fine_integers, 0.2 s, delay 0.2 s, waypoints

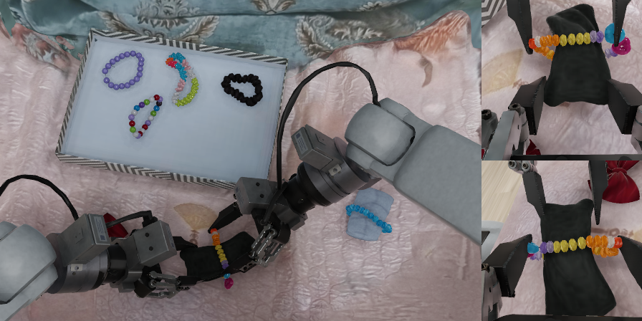R 387 41 41, -32 77 -55, 94 18 -29, 76. L 375 75 29, 12 -73 -68, -97 -24 9, 52. Camera 106 29 1062, 38 -3 -92, -7 -100 0
38672,4114,4056,-15250,-15734,-4697,7639,37456,7466,2926,19695,-14716,7771,5235

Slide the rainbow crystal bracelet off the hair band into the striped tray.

40781,-240,6367,-15439,-15733,-4324,3609,37515,7931,6148,19768,-14766,7806,1238
